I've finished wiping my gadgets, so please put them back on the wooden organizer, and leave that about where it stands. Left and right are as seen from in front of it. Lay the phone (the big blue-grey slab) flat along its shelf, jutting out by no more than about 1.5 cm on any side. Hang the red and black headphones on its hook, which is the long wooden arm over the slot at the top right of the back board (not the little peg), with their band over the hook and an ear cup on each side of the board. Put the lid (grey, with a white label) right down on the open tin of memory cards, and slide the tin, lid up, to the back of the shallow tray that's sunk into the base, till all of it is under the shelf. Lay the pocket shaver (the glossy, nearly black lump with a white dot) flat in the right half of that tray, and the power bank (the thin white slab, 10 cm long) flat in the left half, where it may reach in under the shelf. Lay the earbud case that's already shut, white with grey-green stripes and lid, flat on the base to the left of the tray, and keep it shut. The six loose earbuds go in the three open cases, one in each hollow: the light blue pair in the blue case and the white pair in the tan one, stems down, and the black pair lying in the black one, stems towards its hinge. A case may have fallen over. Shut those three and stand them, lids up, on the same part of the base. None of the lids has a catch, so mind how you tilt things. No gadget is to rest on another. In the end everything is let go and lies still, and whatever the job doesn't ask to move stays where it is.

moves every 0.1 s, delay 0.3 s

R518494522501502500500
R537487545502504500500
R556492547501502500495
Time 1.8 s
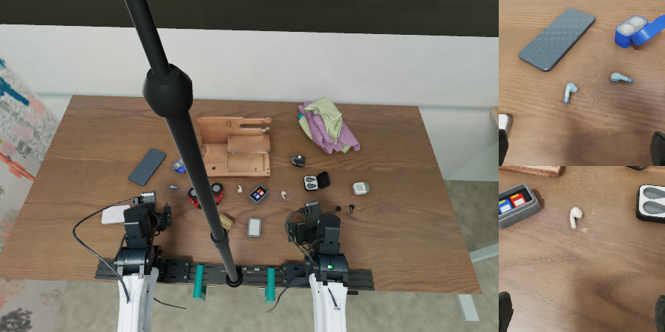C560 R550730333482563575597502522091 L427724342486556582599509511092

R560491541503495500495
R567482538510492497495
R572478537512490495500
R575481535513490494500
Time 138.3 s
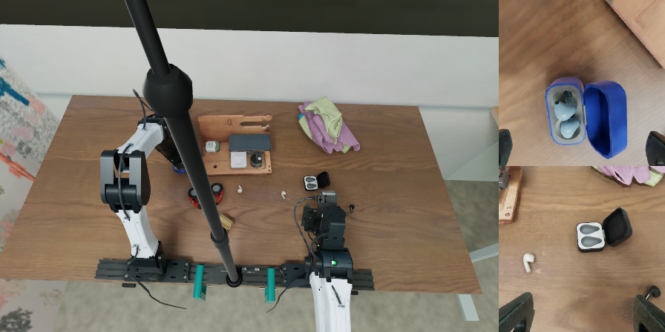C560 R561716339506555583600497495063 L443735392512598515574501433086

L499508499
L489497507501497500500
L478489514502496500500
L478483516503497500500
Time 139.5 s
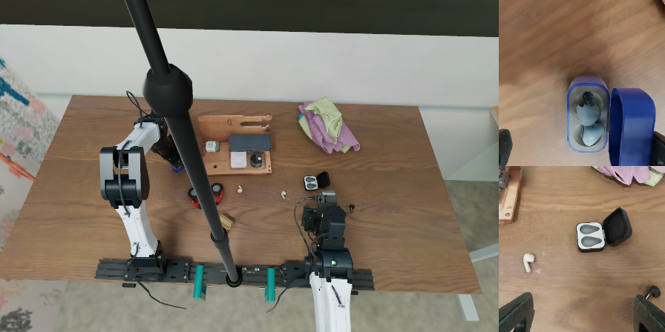C560 R561716339506555583600497495063 L437736395510598515581501441086

L477489519503501499500
L483474516505501499500
L489459512507502499500
L505461506510489499500
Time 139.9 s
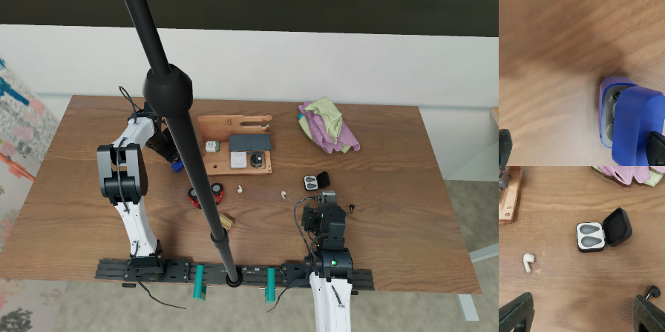C560 R561716339506555583600497495063 L431735399509598515581501441086

L516466501512475500500
L516470496513461499500
L515474494512454498500
L508479494512449498500
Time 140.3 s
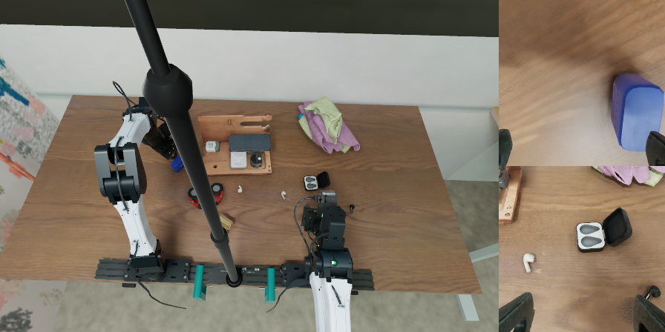C560 R561716339506555583600497495063 L429731401509598518583503445086

L503482493512446498500
L502483493513445498500
L502482493514444499500
L502488490513443500500
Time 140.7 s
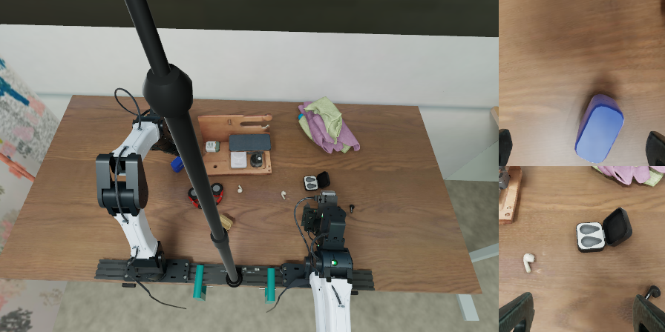C560 R561716339506555583600497495063 L437728399500595530598506482086

L503495487512443501500
L506494491514443501500
L508492495516443501500
L497506499513457502500
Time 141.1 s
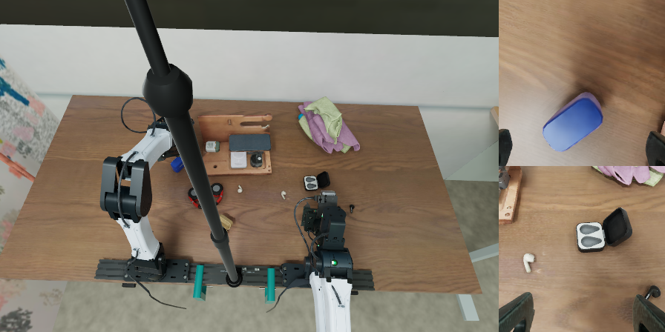C560 R561716339506555583600497495063 L442728396481593532592505539086

L484516504510470502500
L481510505507483502500
L483506498502490503500
L486500499502494503500
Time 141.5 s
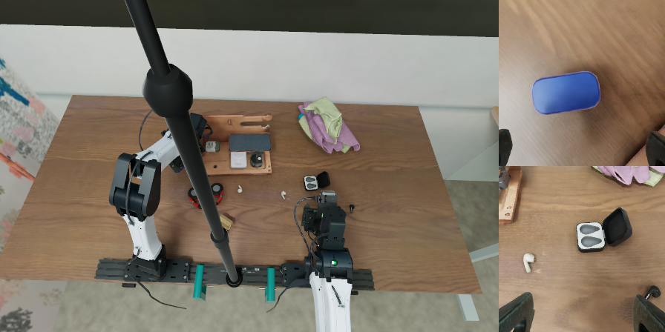C560 R561716339506555583600497495063 L445731393468590529570501572086

L488497501502496502500
L489497501501497502500
L489496501501497502500
L491496501501498502500
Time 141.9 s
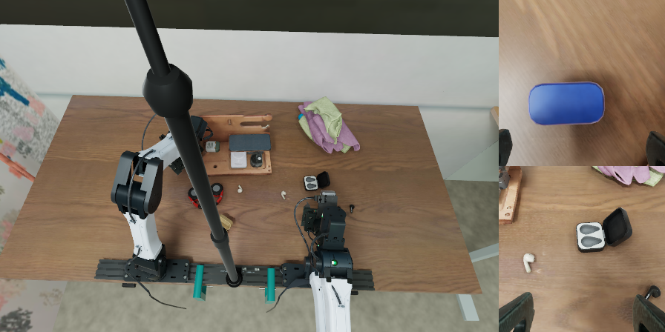C560 R561716339506555583600497495063 L444734393466589529563499577086

L495497501
L497497501
L499498500
L500498501
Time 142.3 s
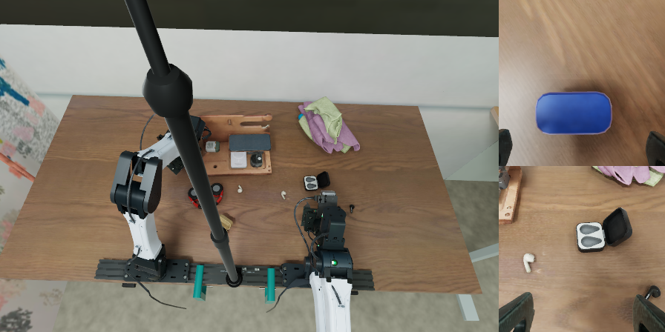C560 R561716339506555583600497495063 L442734393464589529562500579086

L500498500
L500498501
hold
hold
L501498500
L501498500
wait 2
L497509502500499500500
L494517503500498500500
L492523503
L492529498497498501500
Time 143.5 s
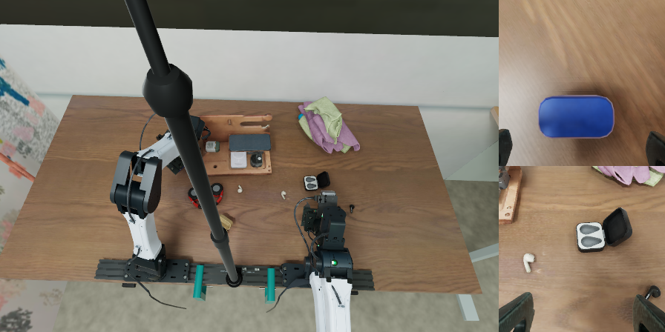C560 R561716339506555583600497495063 L441733394463588529561499579086

L494530496496499501500
L496527496496499501500
L496523497496499501500
L497522497496500501500
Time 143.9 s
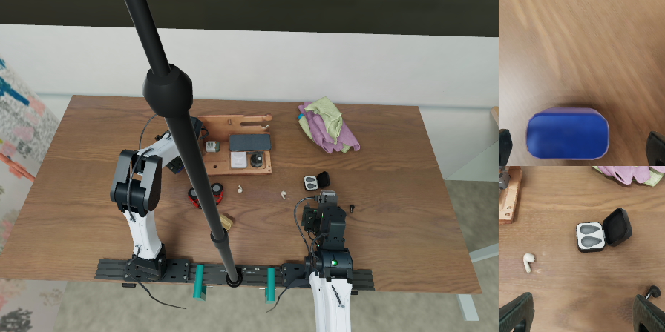C560 R561716339506555583600497495063 L439737396463588531559496580086

L497521496496500501500
L497521496496500501500
L496521496496500501500
L497520496496500501500
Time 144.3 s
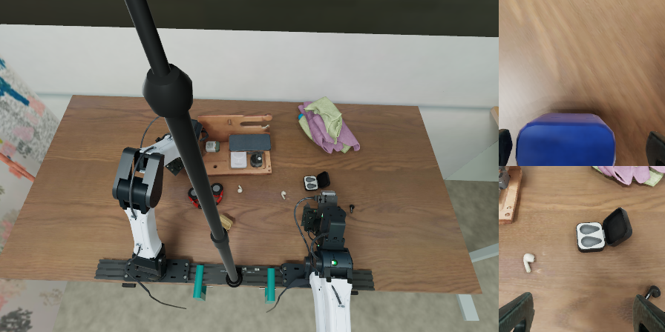C560 R561716339506555583600497495063 L439740396463588531559496581086

L497517495496501501500
L498515495496501501500
L499514495496501501500
L499513495496501501500
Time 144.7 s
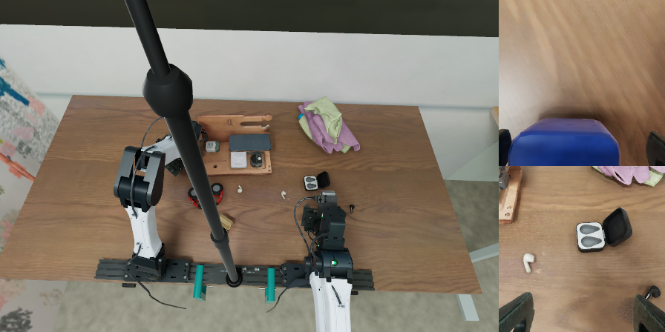C560 R561716339506555583600497495063 L438743397463588531558496581086

L499513495496501501500
L499511496497501501500
L499507498
L500502499
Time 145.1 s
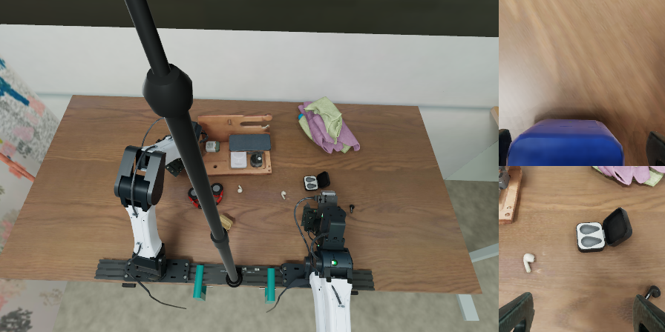C560 R561716339506555583600497495063 L438745396462588529559498581086

hold
hold
hold
L500500500500500500495
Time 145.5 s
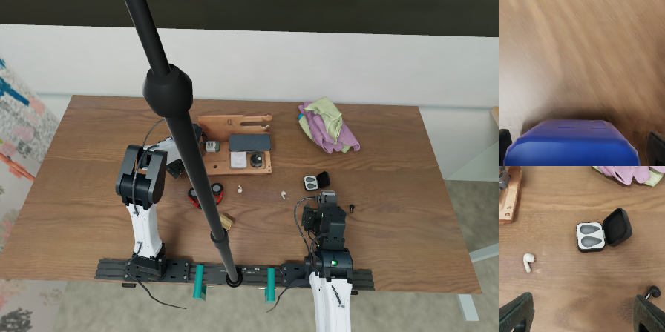C560 R561716339506555583600497495063 L438746396462588528559500581086

L500500500500500500495
L500500500500500500492
L500500500500500500492
L500500500500500500492
L500500500500500500492
L500500500500500500492
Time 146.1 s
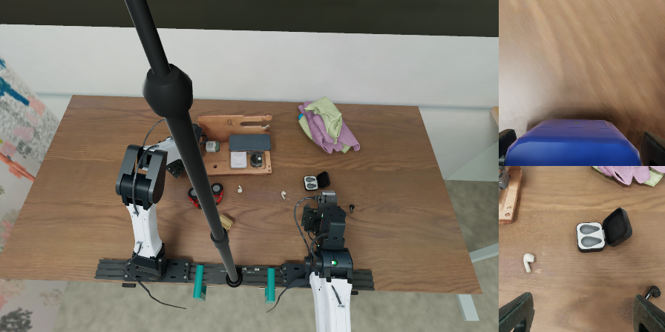C560 R561716339506555583600497495063 L438746395462588528559500581078

L500500500500500500492
L500500500500500500492
L500500500500500500492
L500500500500500500492
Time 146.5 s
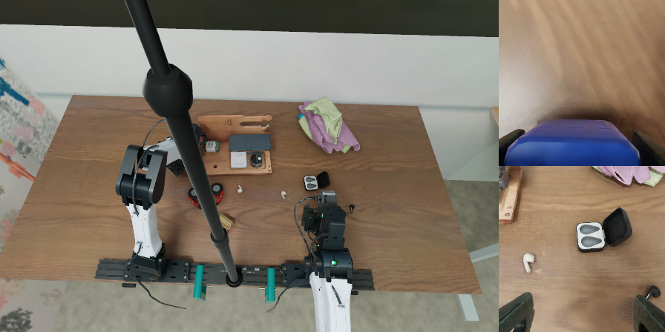C560 R561716339506555583600497495063 L438746395462588528559500581064

L500500500500500500492
L500500500500500500495
L500500500500500500495
L501475506504500499506
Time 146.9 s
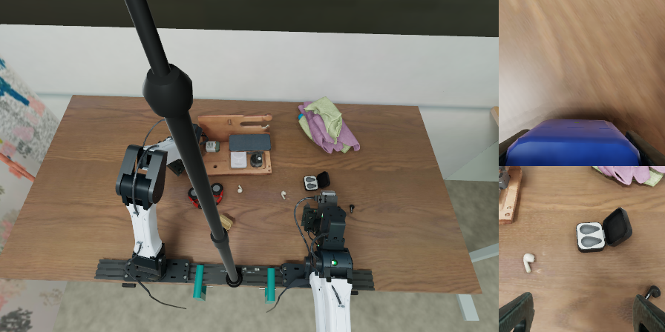C560 R561716339506555583600497495063 L438746395462588528559500581058

L502451512507500498500
L524445511508513499500
L547443514512527498500
L563451514512538498500
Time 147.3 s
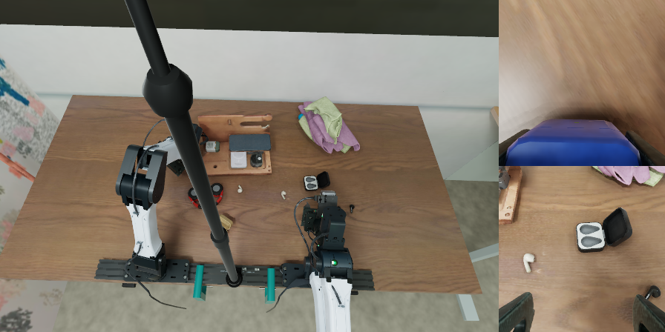C560 R561716339506555583600497495063 L437745393461589525559503581058

L571465507508544499500
L570469511507545501500
L570463519508546501500
L553479524504544502500
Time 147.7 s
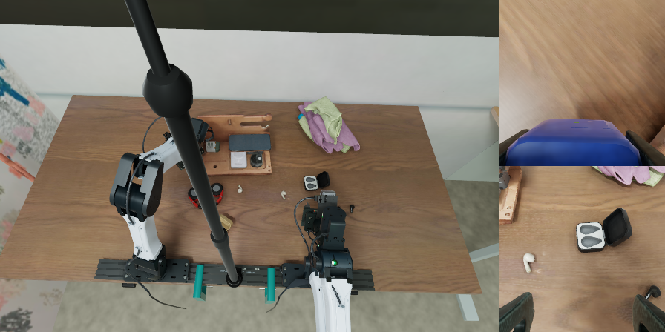C560 R561716339506555583600497495063 L449733397471585543577494564058

L536495528500541503500
L529505521498531502500
L528516508495522502500
L522506504497513499500
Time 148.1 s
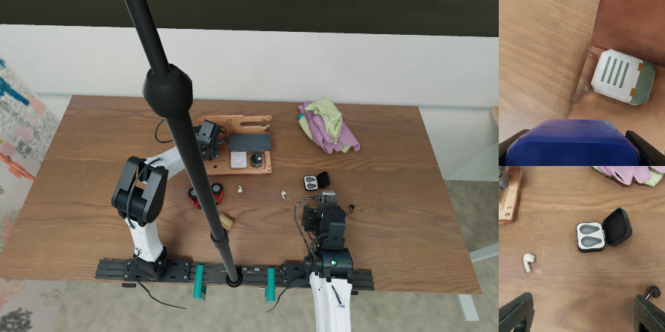C560 R561716339506555583600497495063 L466730400490584554596495526058

L518494507501508497500
L516486509503505496500
L515485509504504496500
L515485510504503496500
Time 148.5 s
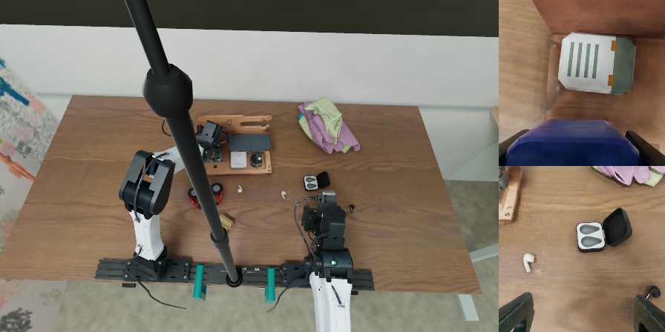C560 R561716339506555583600497495063 L469738401496587549600501507058

L515485509504503496500
L513487508503503496500
L510491504502502498500
L505494502
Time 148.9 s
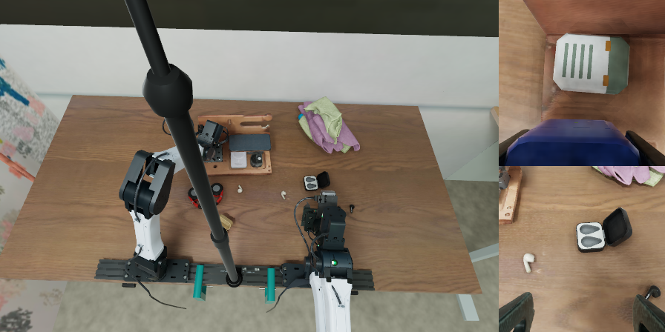C560 R561716339506555583600497495063 L471737402498587550600500505058

L502496501
L500498501
L500498501
hold
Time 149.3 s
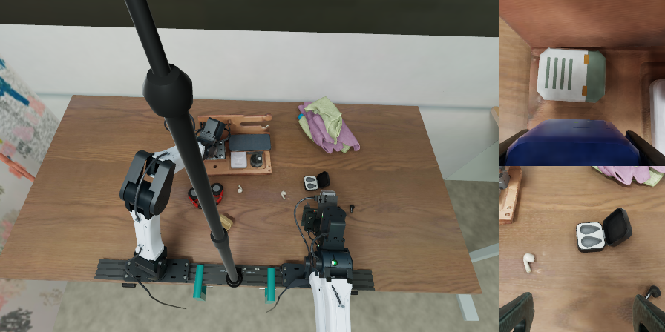C560 R561716339506555583600497495063 L473735403500586551600498503058

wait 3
L495506500499499500500
L492511500497498500500
L489515499496497500500
L490517499496498500500
L491519499496498501500
L492519500496498501500
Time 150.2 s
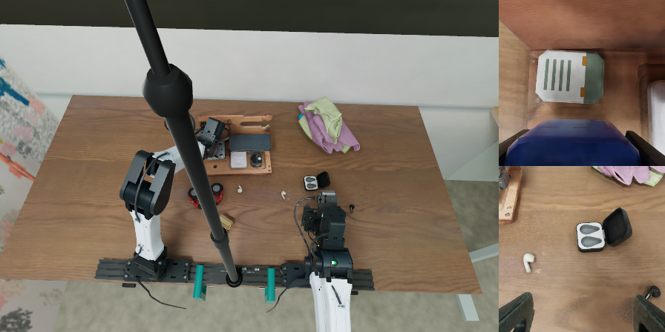C560 R561716339506555583600497495063 L473735403501586551600498503058

L493518500496498501500
L494516503497498500500
L495512507
L496511508499499500500
